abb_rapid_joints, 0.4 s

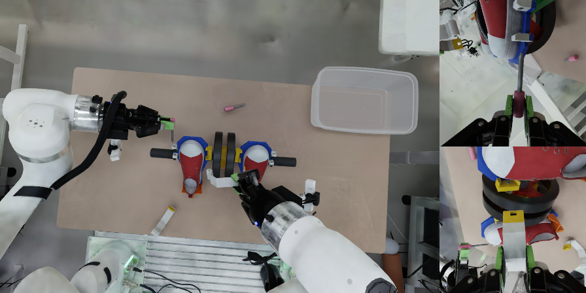R joints -1 -32 37 -136 39 134 89, 390 -39 267, 29 42 -86, -89 -22 -41, 26. L joints -40 2 38 -124 -74 104 -106, 531 158 207, 3 -92 -39, 61 33 -72, 12. Camera 448 11 819, 5 0 -100, 8 -100 0
T_ROB_R: MoveAbsJ [-0.9,-31.6,36.5,-135.7,38.9,134.1,89.2], vmax, fine, tool0;
T_ROB_R: g_MoveTo 26.1;
T_ROB_L: MoveAbsJ [-39.8,2.1,37.9,-123.7,-74.3,103.8,-106.4], vmax, fine, tool0;
T_ROB_L: g_MoveTo 12.3;

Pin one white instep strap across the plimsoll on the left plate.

T_ROB_R: MoveAbsJ [-4.2,-32.9,49.6,-135.7,36.7,144.5,102.4], vmax, fine, tool0;
T_ROB_R: g_MoveTo 0.1;
T_ROB_L: g_MoveTo 0.0;
